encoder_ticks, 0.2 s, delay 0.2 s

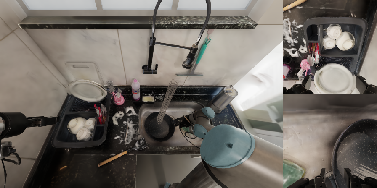R joints 60 -64 122 -140 -72 -23, 506 -346 -43, 5 34 -94, 12 93 34, 40. L joints 73 -126 112 -103 -82 -16, 375 365 428, 48 -1 -87, -1 100 -2, 88. Camera 199 -33 866, 57 0 -82, 0 -100 0
2729,1324,3434,451,1232,1781,40,2874,609,3320,872,1112,1863,88

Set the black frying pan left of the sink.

2731,1337,3438,436,1231,1781,40,2874,609,3320,872,1112,1863,88
